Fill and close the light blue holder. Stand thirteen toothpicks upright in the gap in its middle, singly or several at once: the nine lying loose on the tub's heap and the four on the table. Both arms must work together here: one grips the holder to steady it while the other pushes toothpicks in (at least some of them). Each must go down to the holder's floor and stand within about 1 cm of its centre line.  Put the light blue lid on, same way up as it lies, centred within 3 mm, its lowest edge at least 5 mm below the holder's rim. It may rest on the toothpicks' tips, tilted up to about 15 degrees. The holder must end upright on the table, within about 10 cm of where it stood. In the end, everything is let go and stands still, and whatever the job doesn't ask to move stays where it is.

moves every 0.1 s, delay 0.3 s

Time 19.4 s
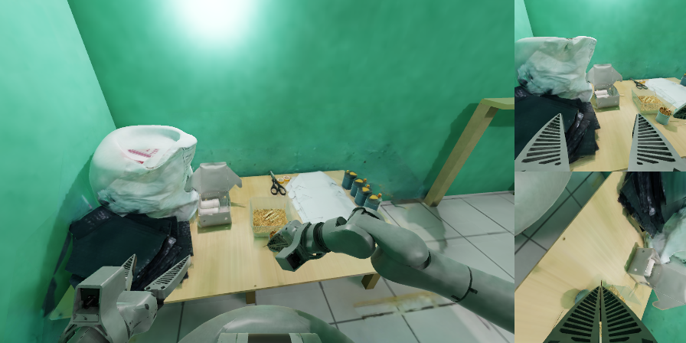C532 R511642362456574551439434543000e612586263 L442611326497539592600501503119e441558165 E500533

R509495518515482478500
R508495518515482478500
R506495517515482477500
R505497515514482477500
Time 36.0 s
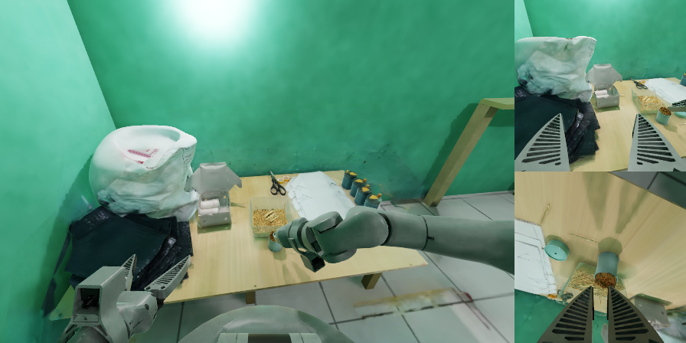C532 R522644378479572566416521450024e611569289 L442611326497539592600501503119e441558165 E500533

R516491500505475471500
R517493500504475472500
R517496499503475472500
R518497499503475472500
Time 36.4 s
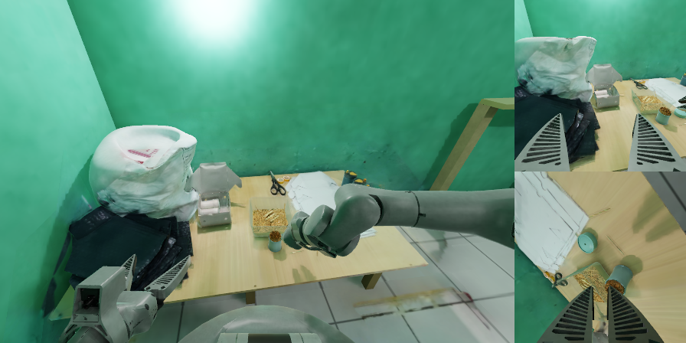C532 R528640377487575565453553429024e608561298 L442611326497539592600501503119e441558165 E500533

R518498500502475472500e488449527
R517498502501474472500e480437531
R511493508502473473500
R509496506501473474500
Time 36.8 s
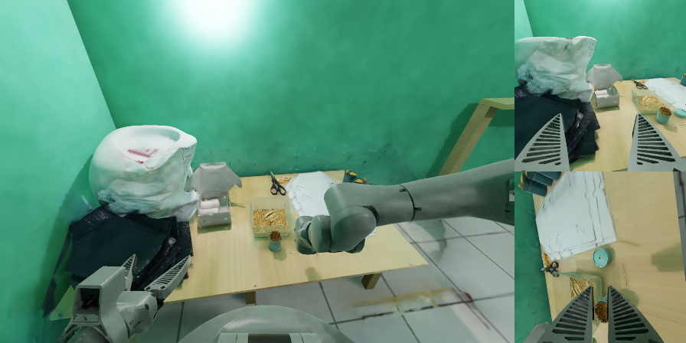C532 R535642375494577564499564423024e606552304 L442611326497539592600501503119e441558165 E500533

R509503501499473474500
R508506499498473473500e438450521
R507510497497472473500e429460517
R505513496496472474500
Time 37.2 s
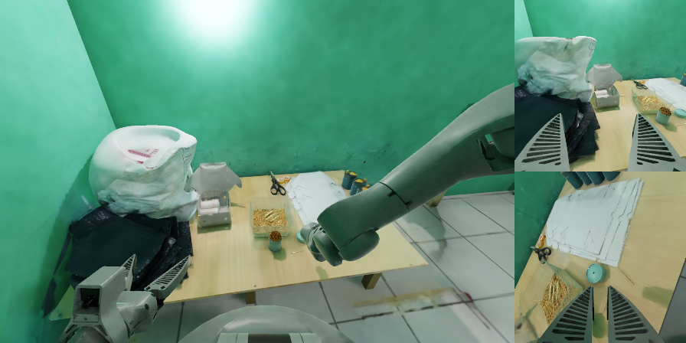C532 R544646373504579562551551431024e596530315 L442611326497539592600501503119e441558165 E500533

R502516494496476478500
R502519491496480481500
R501518490497486487500
R499518489497491492500
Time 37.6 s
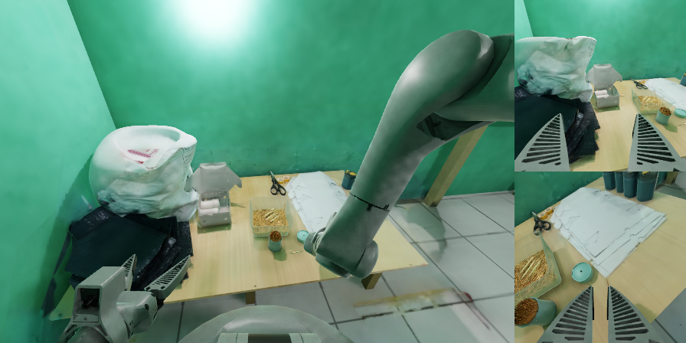C532 R550652370513579560589517458024e570514321 L442611326497539592600501503119e441558165 E500533

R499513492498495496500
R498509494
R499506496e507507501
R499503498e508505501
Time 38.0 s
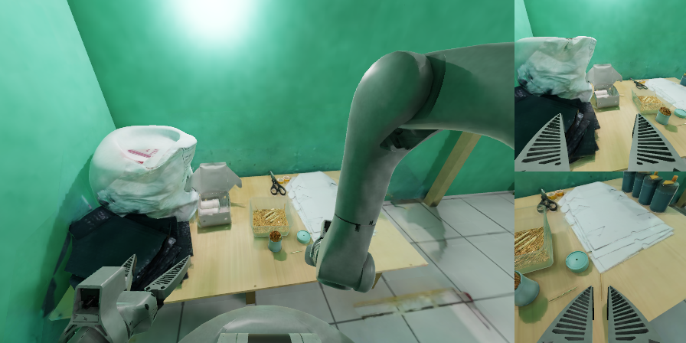C532 R552657368516578561596501473024e557516321 L442611326497539592600501503119e441558165 E500533

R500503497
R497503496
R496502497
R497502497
